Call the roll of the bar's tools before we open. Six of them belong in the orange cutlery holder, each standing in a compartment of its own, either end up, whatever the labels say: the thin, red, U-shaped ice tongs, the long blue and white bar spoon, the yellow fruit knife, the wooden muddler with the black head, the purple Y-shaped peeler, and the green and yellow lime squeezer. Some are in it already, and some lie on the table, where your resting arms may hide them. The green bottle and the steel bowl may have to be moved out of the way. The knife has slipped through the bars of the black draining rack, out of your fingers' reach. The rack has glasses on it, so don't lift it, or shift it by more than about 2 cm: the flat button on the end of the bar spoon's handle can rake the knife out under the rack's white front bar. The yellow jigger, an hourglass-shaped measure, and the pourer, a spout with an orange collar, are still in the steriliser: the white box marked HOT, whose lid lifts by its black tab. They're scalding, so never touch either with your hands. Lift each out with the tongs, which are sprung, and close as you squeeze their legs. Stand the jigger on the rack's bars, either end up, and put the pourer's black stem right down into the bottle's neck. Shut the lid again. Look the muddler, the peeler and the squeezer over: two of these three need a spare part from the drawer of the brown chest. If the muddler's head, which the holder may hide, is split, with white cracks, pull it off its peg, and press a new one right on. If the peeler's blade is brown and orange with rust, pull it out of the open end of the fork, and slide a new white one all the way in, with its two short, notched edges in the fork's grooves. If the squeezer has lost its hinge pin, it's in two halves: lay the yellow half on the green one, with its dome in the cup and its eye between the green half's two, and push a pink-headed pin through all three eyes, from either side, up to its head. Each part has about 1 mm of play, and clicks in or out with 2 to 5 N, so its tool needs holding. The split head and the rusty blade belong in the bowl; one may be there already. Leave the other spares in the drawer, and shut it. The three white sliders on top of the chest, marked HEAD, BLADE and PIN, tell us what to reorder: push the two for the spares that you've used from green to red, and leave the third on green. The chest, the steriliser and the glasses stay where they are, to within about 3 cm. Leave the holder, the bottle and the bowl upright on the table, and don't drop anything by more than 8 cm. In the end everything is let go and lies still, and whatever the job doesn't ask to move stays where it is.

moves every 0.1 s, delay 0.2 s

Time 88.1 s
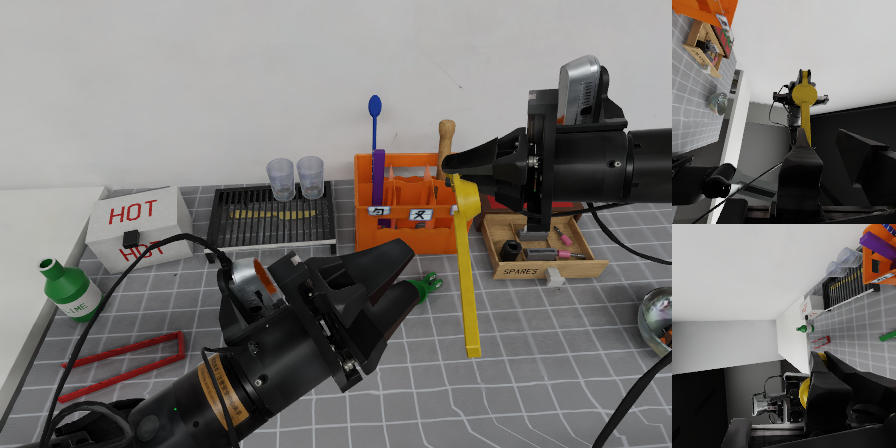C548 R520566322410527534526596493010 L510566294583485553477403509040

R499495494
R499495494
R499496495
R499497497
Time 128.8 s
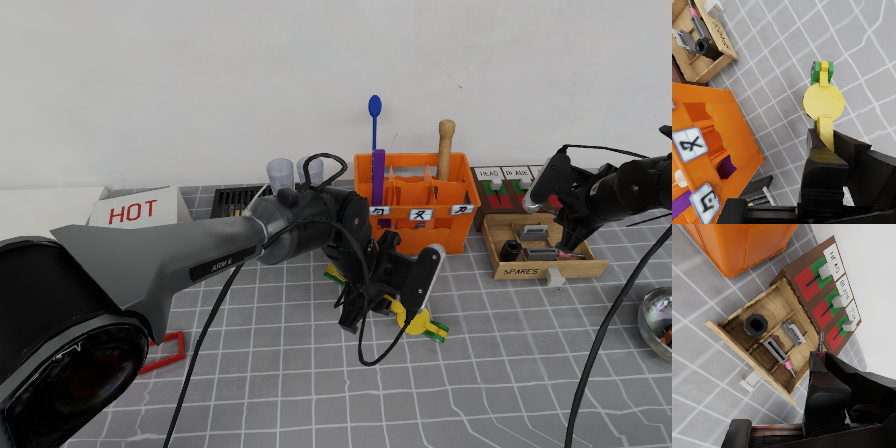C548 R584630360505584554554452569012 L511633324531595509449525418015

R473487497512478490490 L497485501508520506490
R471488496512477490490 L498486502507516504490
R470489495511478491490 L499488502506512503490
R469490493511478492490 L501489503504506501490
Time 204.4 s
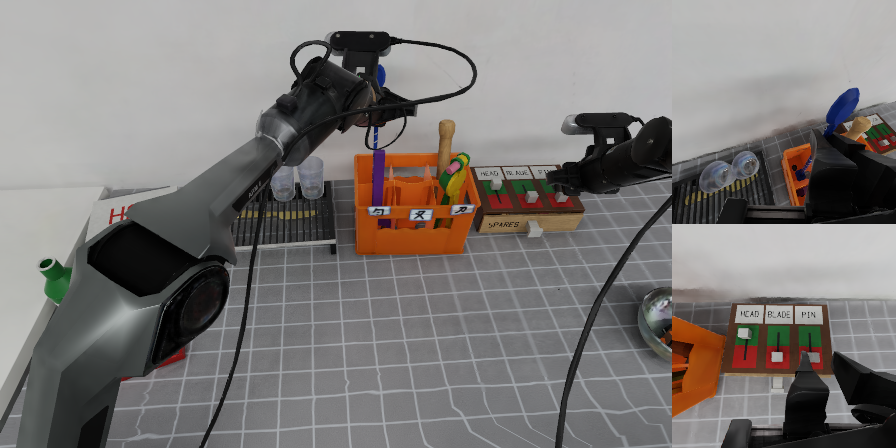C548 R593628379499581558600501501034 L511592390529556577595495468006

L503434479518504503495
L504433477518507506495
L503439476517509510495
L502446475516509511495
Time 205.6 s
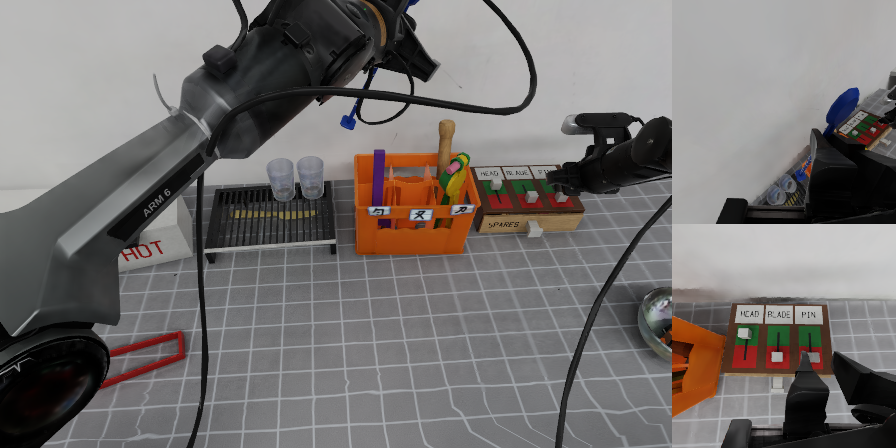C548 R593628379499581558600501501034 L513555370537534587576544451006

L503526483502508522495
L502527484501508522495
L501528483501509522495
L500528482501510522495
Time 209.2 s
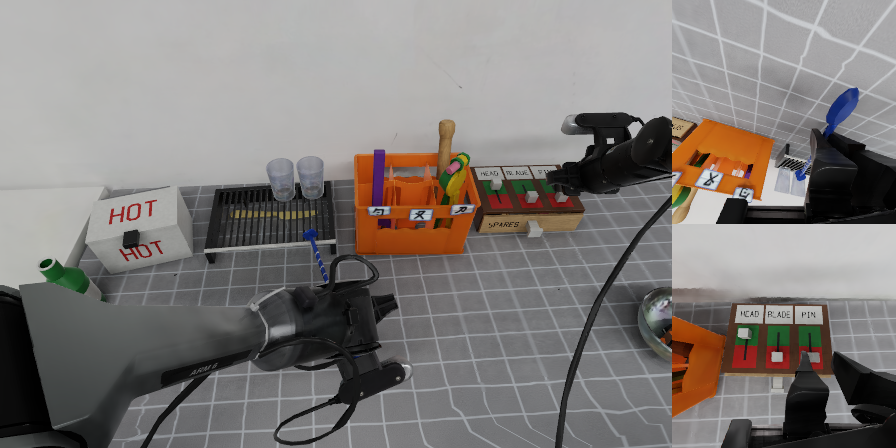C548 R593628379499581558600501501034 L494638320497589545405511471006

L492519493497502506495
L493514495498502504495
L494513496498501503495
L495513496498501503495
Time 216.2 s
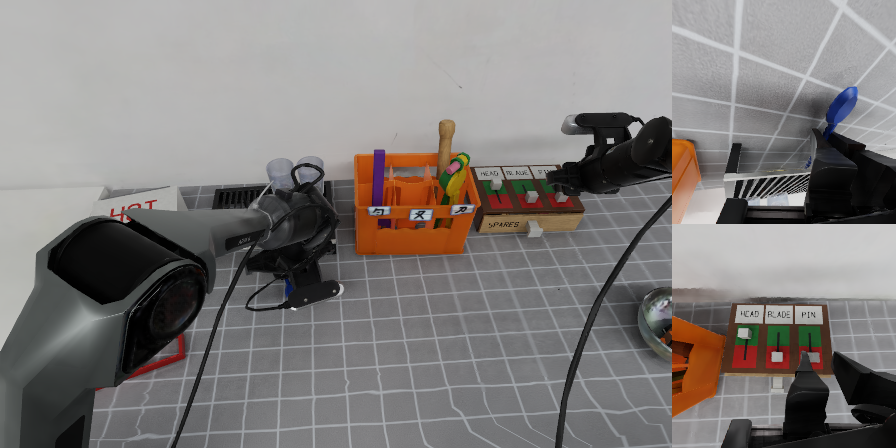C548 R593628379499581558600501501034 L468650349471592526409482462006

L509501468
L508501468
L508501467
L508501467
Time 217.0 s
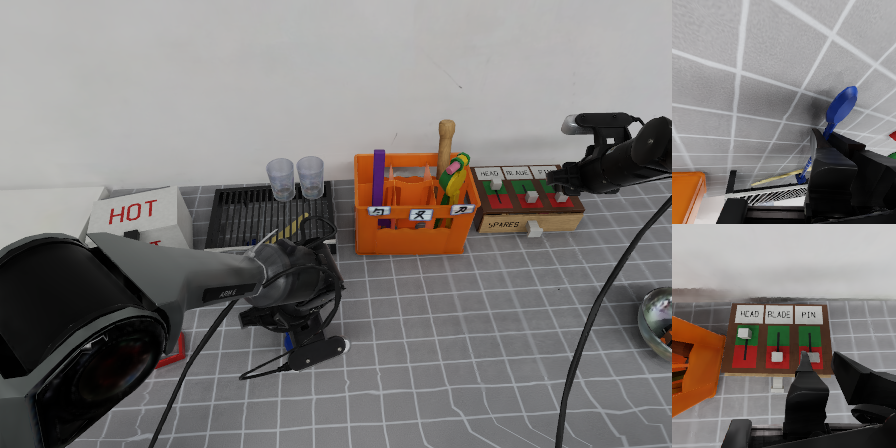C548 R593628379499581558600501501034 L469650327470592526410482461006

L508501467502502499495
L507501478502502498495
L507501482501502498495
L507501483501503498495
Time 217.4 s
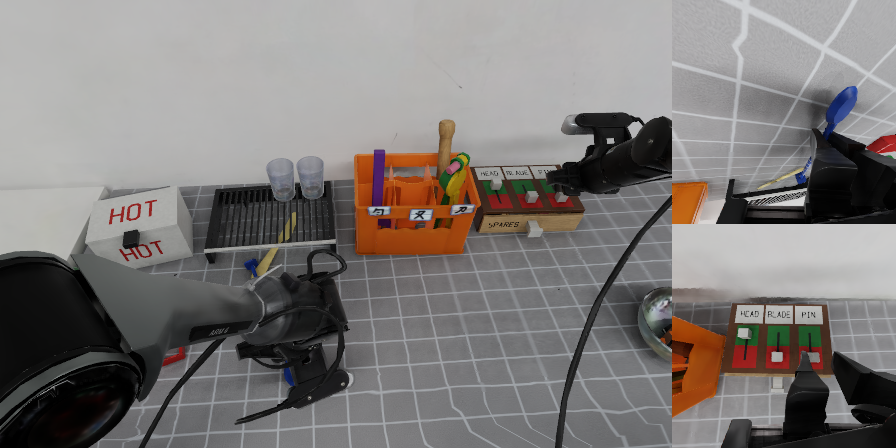C548 R593628379499581558600501501034 L470650316469592526410481461006

L506501488501503498495
L506501493502502498495
L506501498502502498495
L505493501502502498495
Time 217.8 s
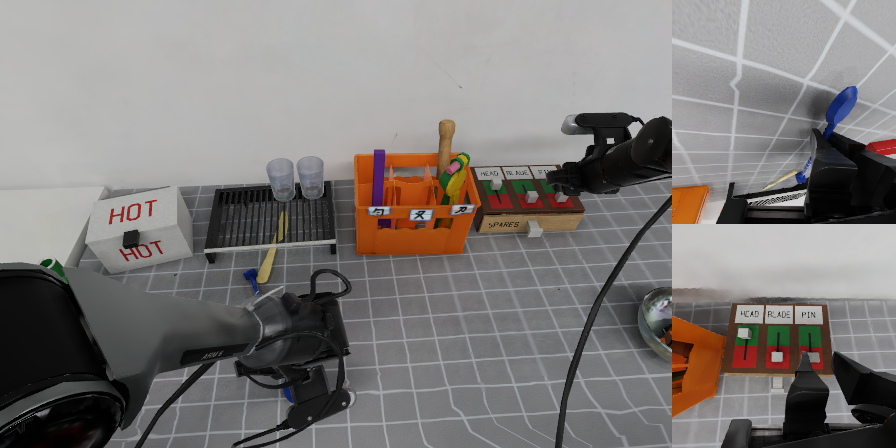C548 R593628379499581558600501501034 L470650311469592526410481461006

L505486503503503499495
L505481504504503500495
L504477505505503500495
L505482505504503500495
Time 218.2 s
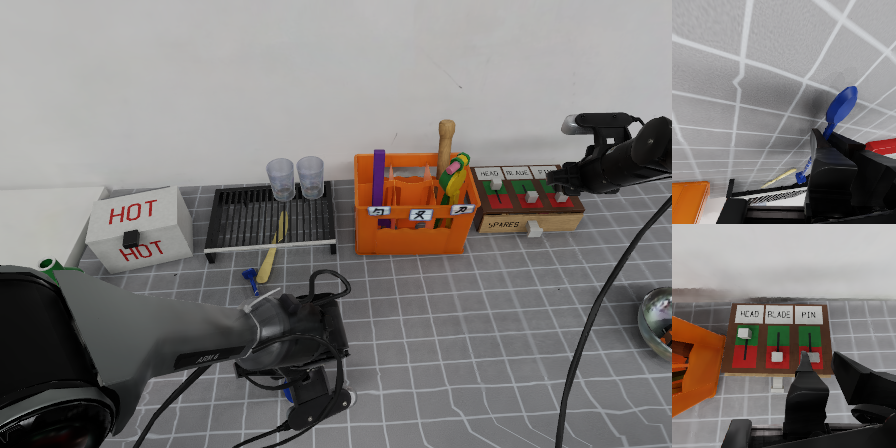C548 R593628379499581558600501501034 L470648311469591527410481460006

L506488505503503499495
L506493504503503499495
L506495504502503499495
L506495504502503499495
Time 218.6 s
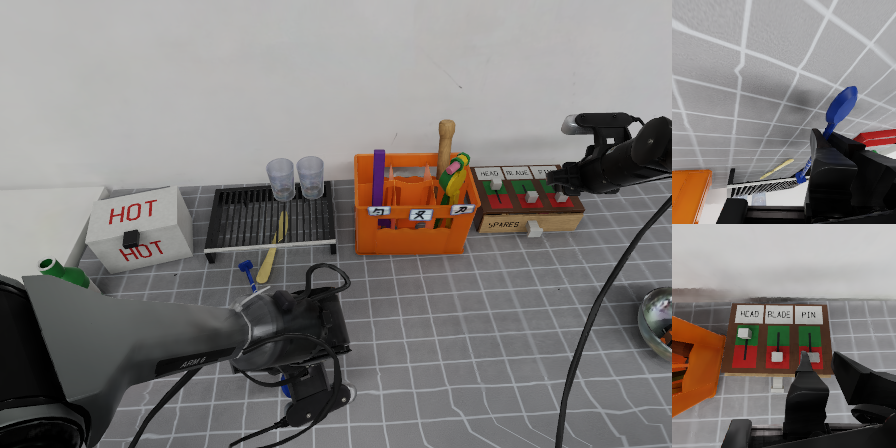C548 R593628379499581558600501501034 L470644311468590528410481460006

L506495504503503499495
L505496503502503499495
L504497503
L502499502
L502500501
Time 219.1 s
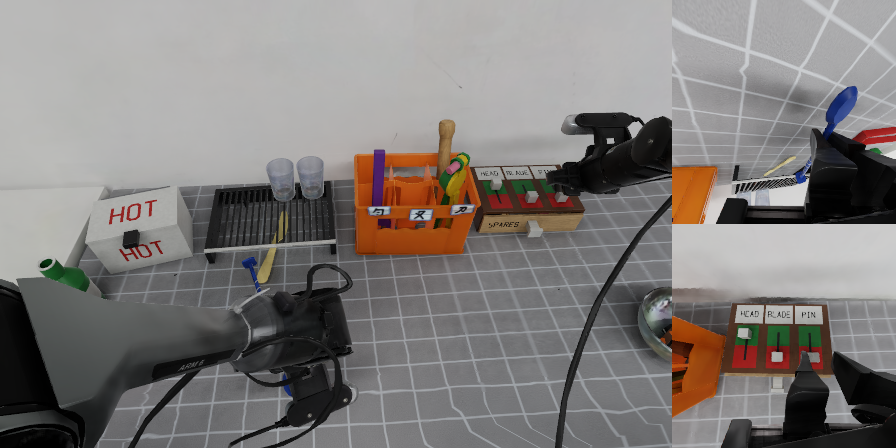C548 R593628379499581558600501501034 L471643312469590530409482462006

hold
hold
hold
L504496503502498497495
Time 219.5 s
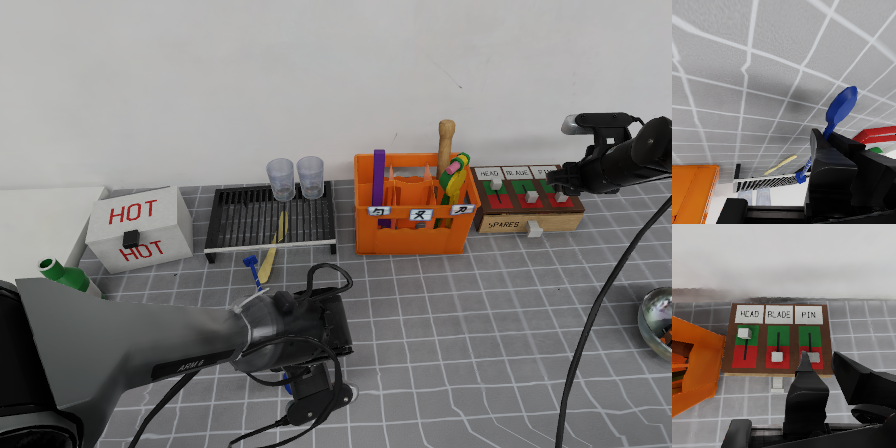C548 R593628379499581558600501501034 L471643312469590531409482462006

L507492505503497495495
L516481510505495489495
L523473514507493484495
L527465516509491481495
L527462516509489479495
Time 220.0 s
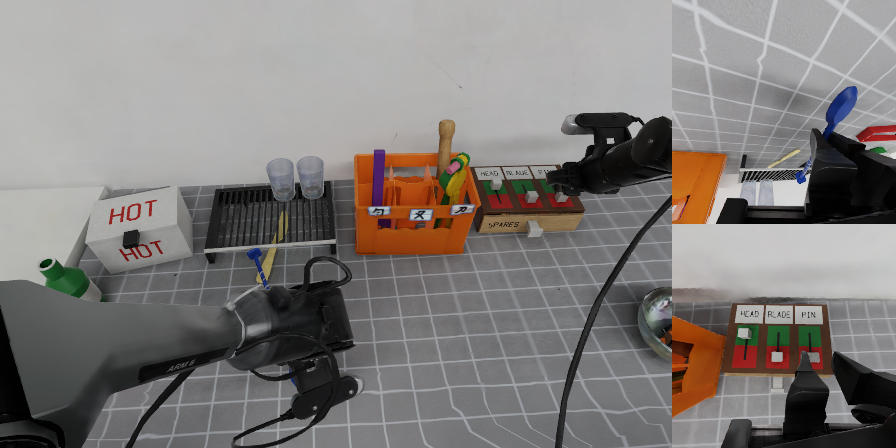C548 R593628379499581558600501501034 L475639314475591534409490461006

L525458514508489479495
L523456513507490479495
L522456513506489478495
L522457514505489478495
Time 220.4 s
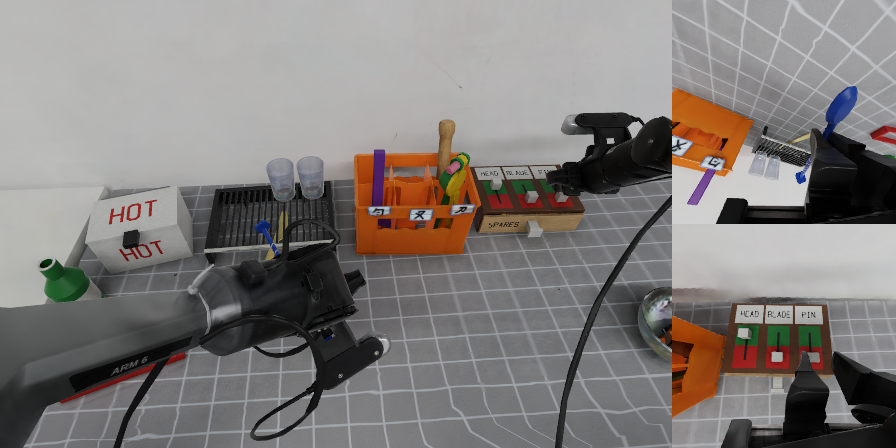C548 R593628379499581558600501501034 L484626320491590542413514453006

L524460516504488477495
L525462518503488477495
L525465519502487477495
L525466520501487477495
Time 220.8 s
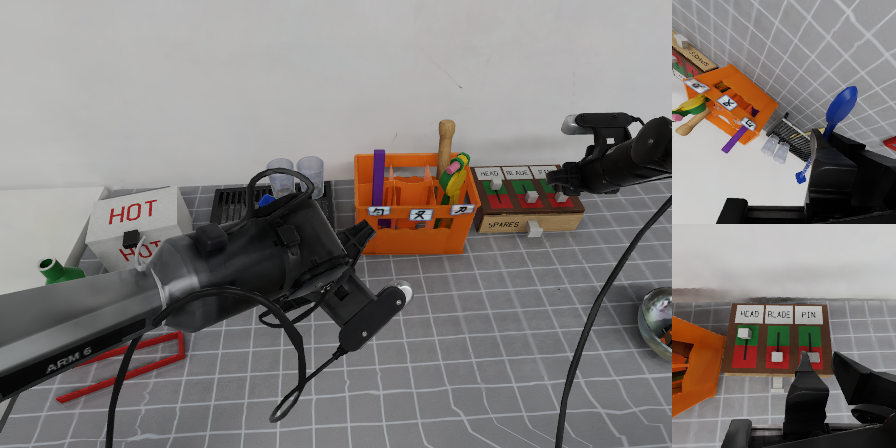C548 R593628379499581558600501501034 L492612324507587548424536446006

L526469521501487477495
L527472522500487477495
L527476523498487478495
L527478524497486478495
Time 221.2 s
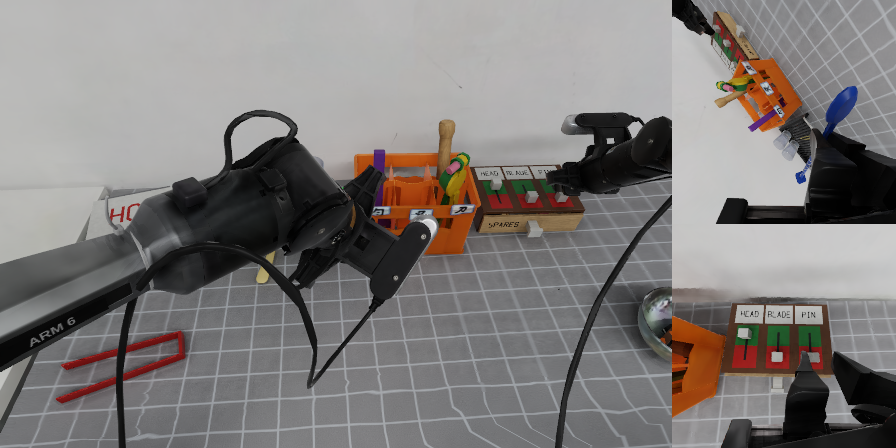C548 R593628379499581558600501501034 L500600331521582553442554439006

L526477525497486477495
L524476525497487477495
L523474526497488476495
L522473527497488476495
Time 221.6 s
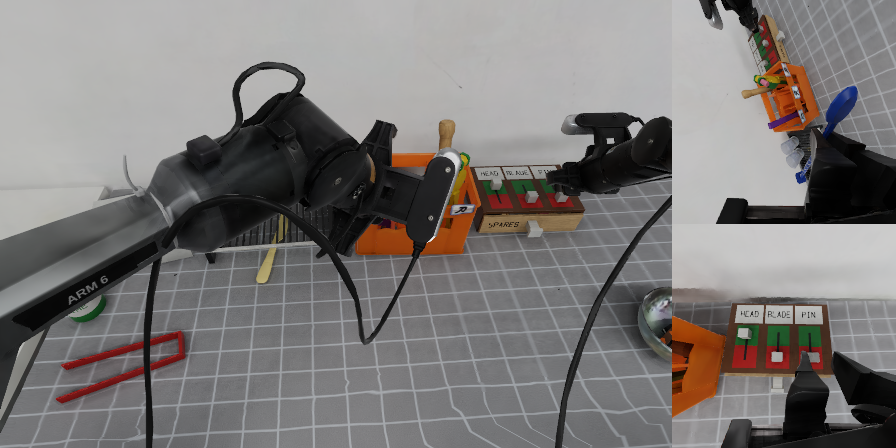C548 R593628379499581558600501501034 L509592338531577555465563431006

L520472527497488476495
L519471527497488476495
L517470527497489476495
L516469527497490475495
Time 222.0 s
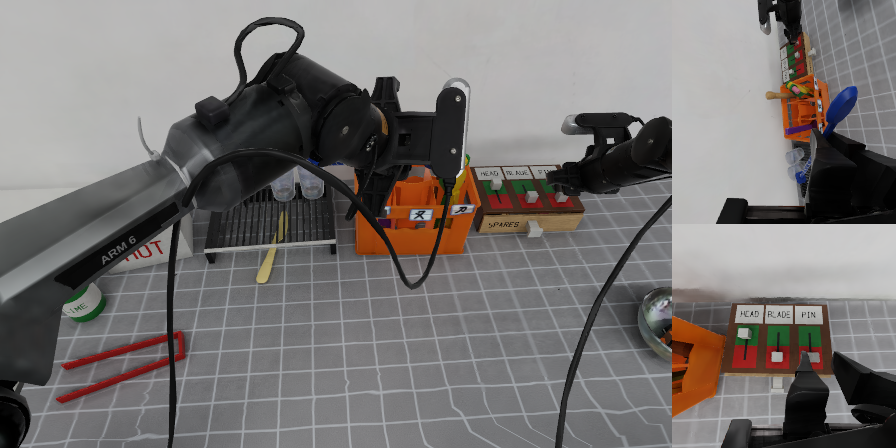C548 R593628379499581558600501501034 L516583346542570558489567427006

L515468527497490475495
L514466527497490475495
L511465526497491474495
L509465525497492474495
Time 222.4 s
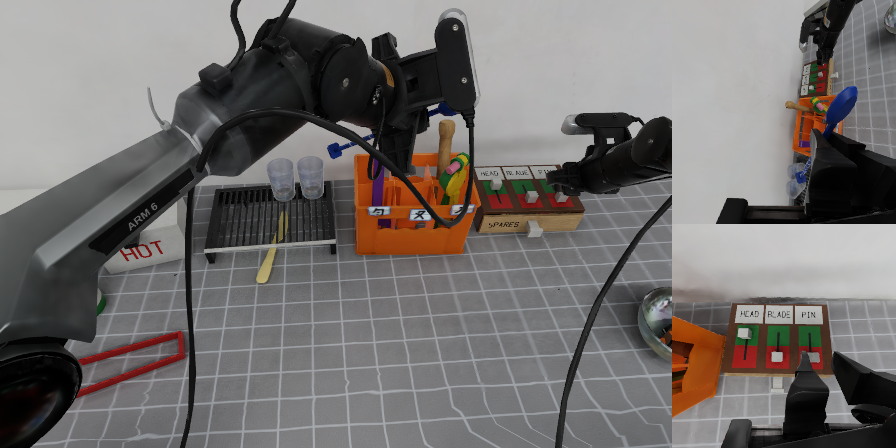C548 R593628379499581558600501501034 L521573355551560562513565425006

L506467525496492474495
L504468525495493474495
L503472526494493474495
L503476526494493474495
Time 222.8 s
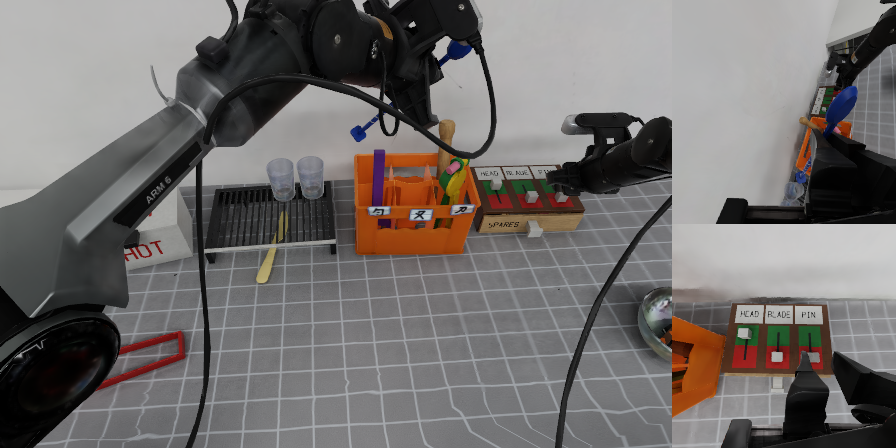C548 R593628379499581558600501501034 L524562362559548565536557426006

L504485528492492475495
L504492529491492476495
L504505530488493477495
L505515532486493478495
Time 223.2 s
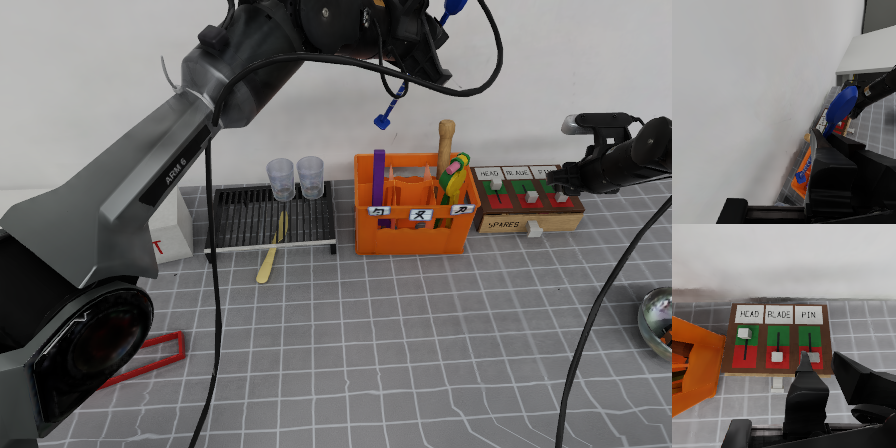C548 R593628379499581558600501501034 L526556370565537567553540426006

L504521528486494482495
L502522522488495486495
L501518517491496490495
L501512514494497491495
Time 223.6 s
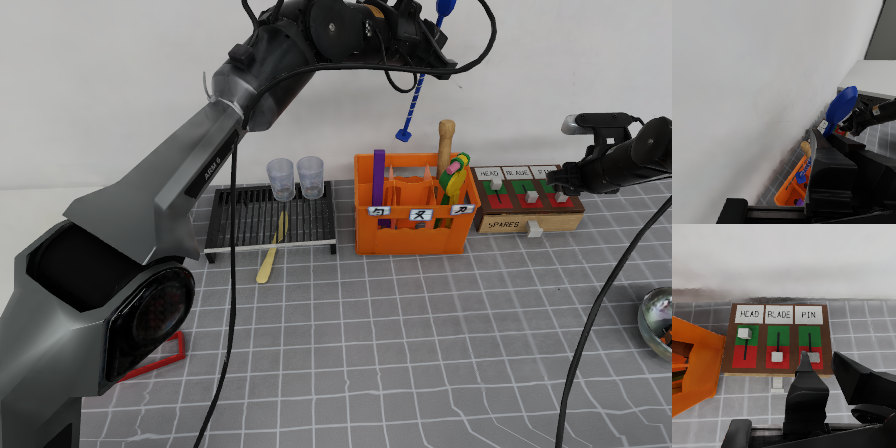C548 R593628379499581558600501501034 L528563379566535566564519426006

L500508512495497492495
L499505510496497493495
L498503509497497494495
L498502508497497495495
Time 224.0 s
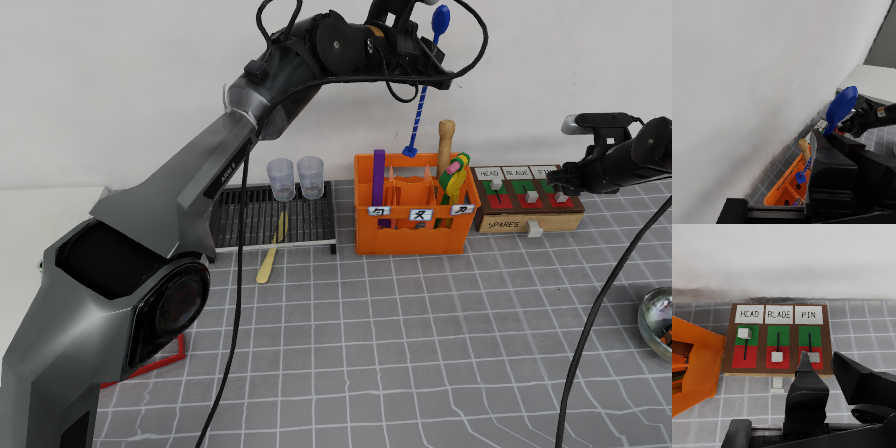C548 R593628379499581558600501501034 L529569382567537565567509426006

L498503508497497495495
L498504508497498495495
L497505508497498495495
L497503507498498495495
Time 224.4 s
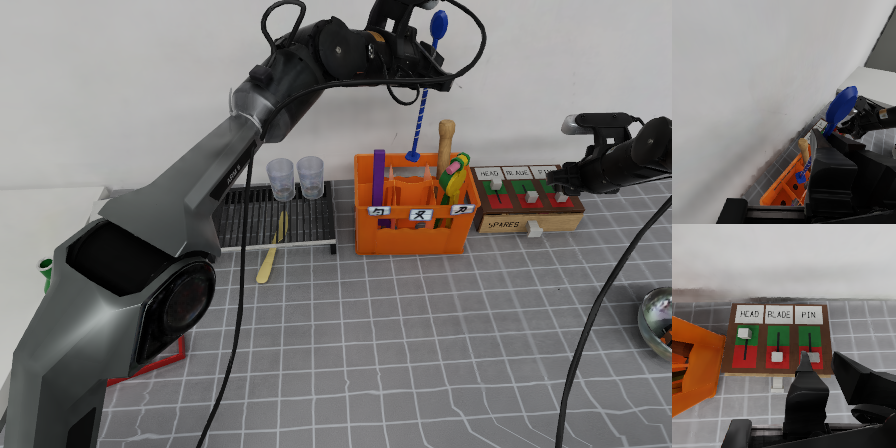C548 R593628379499581558600501501034 L529571383567537564568505427006

L497500506499498496495
L498499505500498497495
L498499505499498497495
L498499504
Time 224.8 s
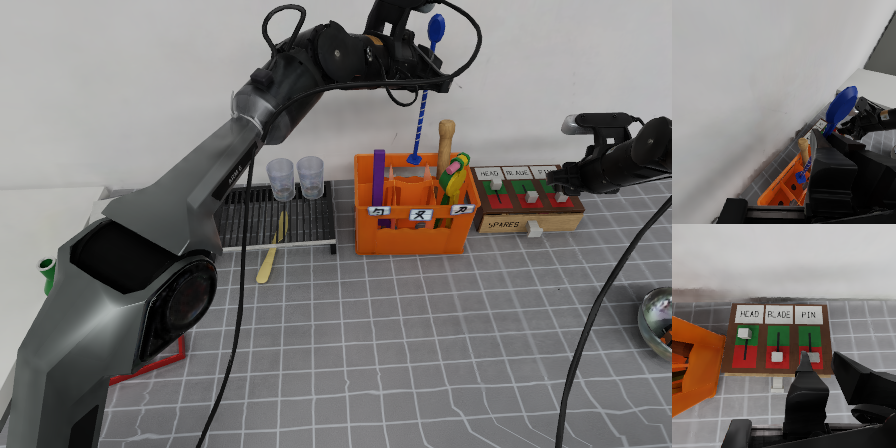C548 R593628379499581558600501501034 L529573384567537564568503427006

L498499504
L498499504
L498499503
L499499502
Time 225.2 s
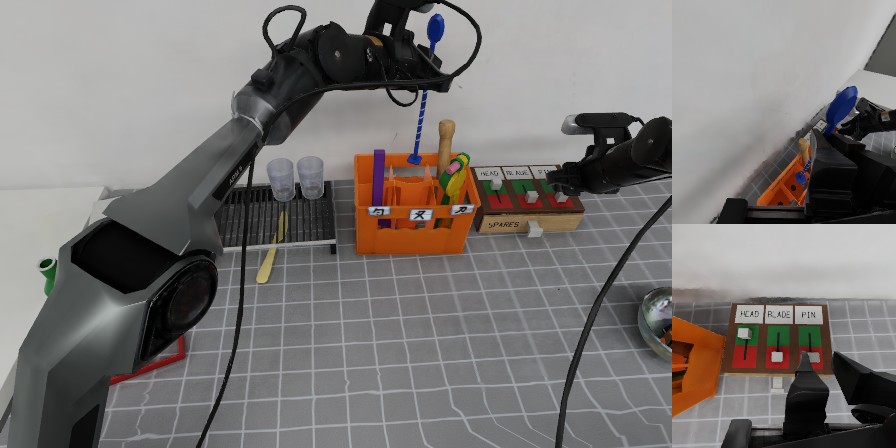C548 R593628379499581558600501501034 L529573384567537565569502428006

hold
hold
hold
hold
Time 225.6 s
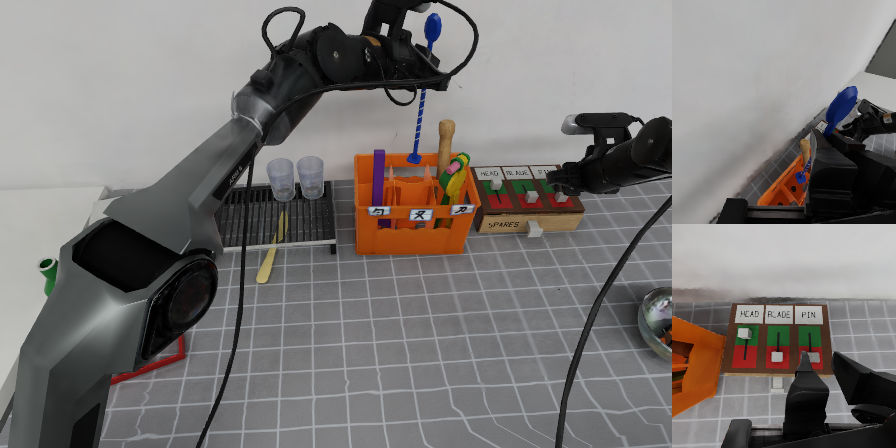C548 R593628379499581558600501501034 L528573385567536565570501428006

hold
hold
hold
hold
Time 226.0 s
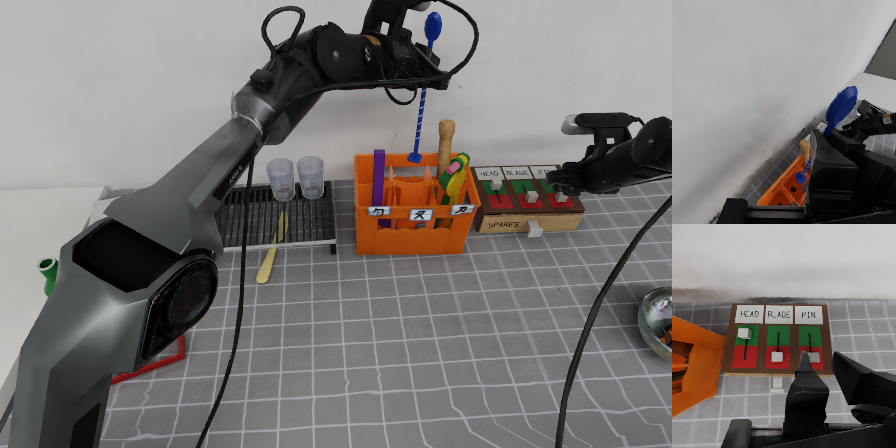C548 R593628379499581558600501501034 L529572385567536565570501428006

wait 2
L500508499
L501516499500500501495
L501529500
L501536499
L502530499
L501530500501500501495
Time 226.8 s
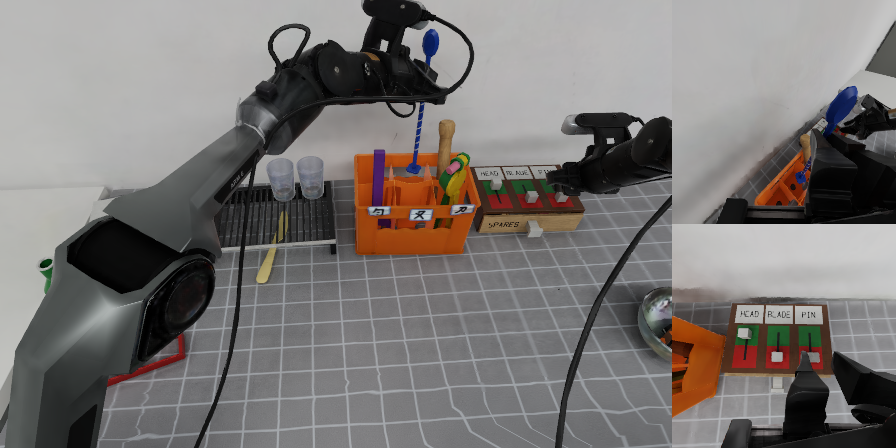C548 R593628379499581558600501501034 L529580385566537565570499428006

L499532501
L499529501500500502495
L499528504498500502495
L499526507495500501495
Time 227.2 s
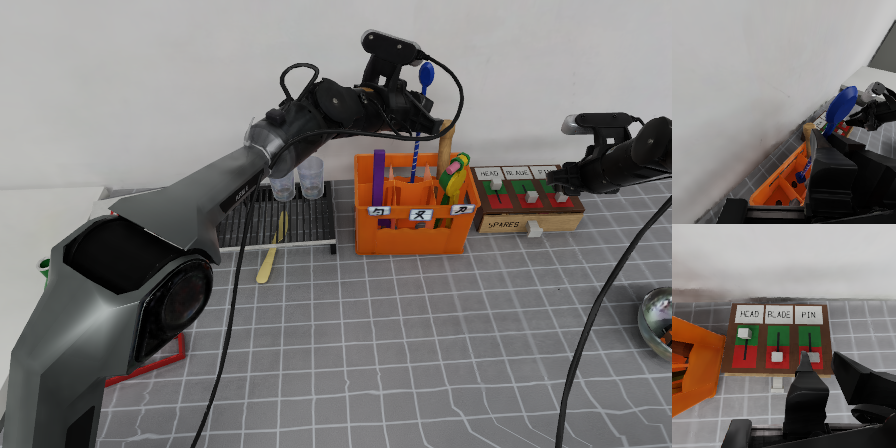C548 R593628379499581558600501501034 L529590385567537565570500428006

L499525509494500501495
L500522510493500501495
L500515505494501501495
L501513504494502501495
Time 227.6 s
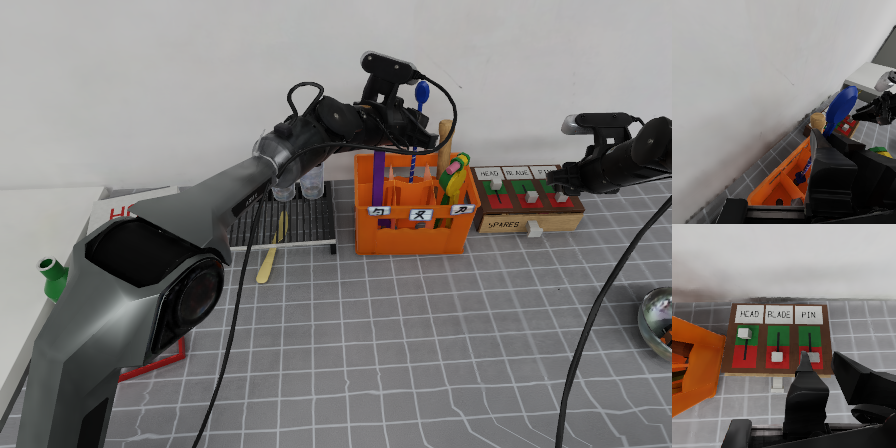C548 R593628379499581558600501501034 L528598388566540564571496429006

L501512504495502501495
L500512505495501501495
L499512504495501502495
L500511503495501502495
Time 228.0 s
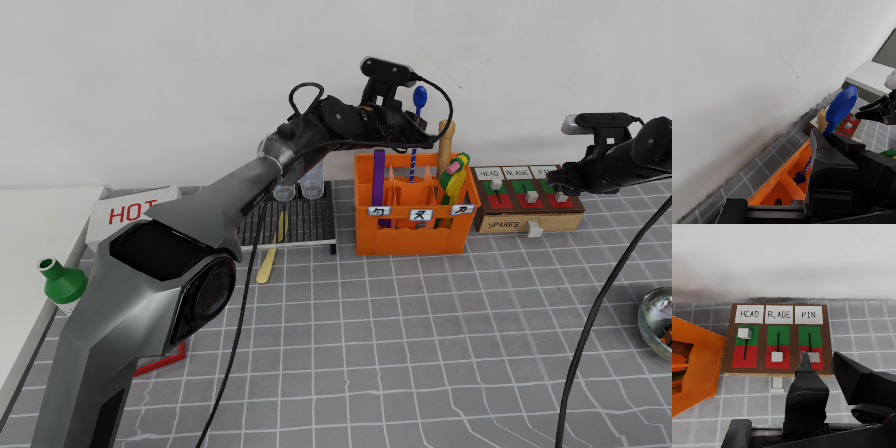C548 R593628379499581558600501501034 L529602390566543561570492429006

L500510503495502502495
L500510503496502502495
L499510503496501502495
L499508501497501502495
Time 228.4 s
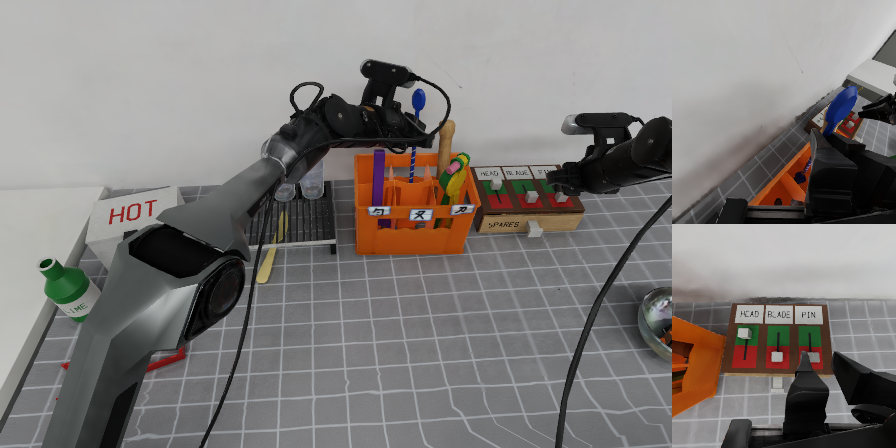C548 R593628379499581558600501501034 L529605392566546559570489430006

L499505499
L499503499
L499502499
L499503499
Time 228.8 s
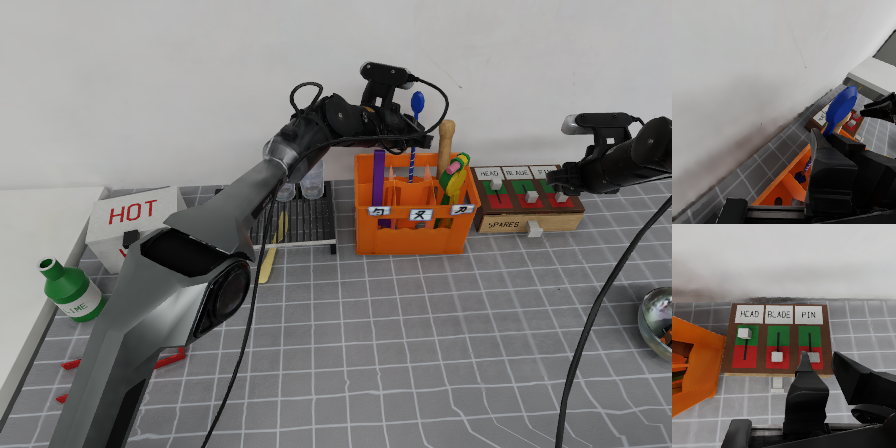C548 R593628379499581558600501501034 L529607393566548557570487430006

L499503499
L499502499
hold
hold
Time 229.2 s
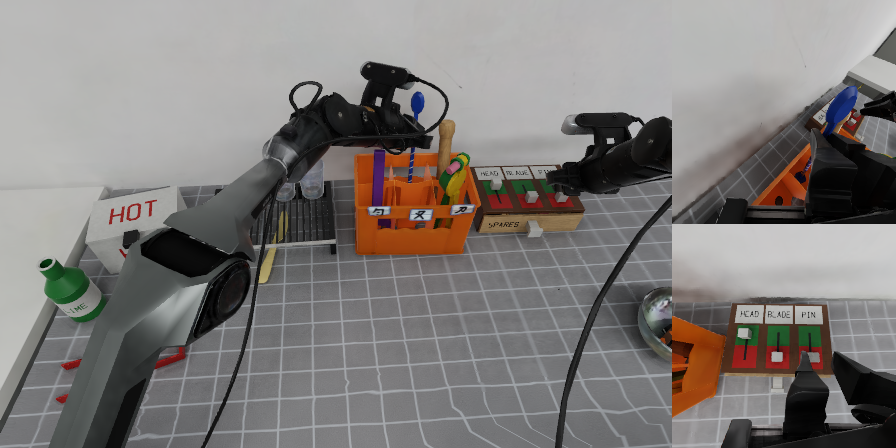C548 R593628379499581558600501501034 L529607392566549557570487430006

L500501500500500501517
L500501500500500500517
L500500500500500500511
hold
